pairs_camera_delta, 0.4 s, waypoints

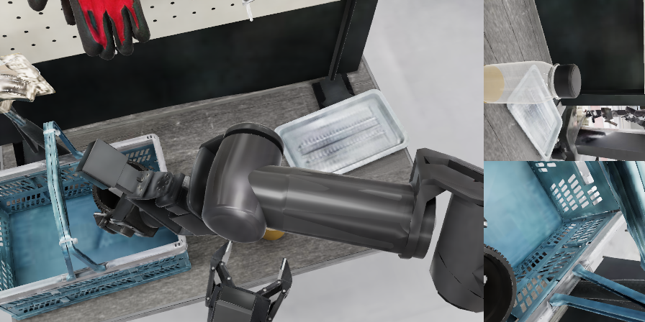R -202 69 838, -65 7 76, 37 -84 40, 43. L 22 144 821, 28 -70 66, 95 28 -11, 80. Camera 921, 0 -43 -90

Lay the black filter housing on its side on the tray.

R: position x=-8 y=+12 z=+22 rotation rx=-0.6 ry=+0.2 rz=-0.2 grip=-1 | L: position x=-2 y=+13 z=-11 rotation rx=+0.0 ry=+0.3 rz=+0.1 grip=+1
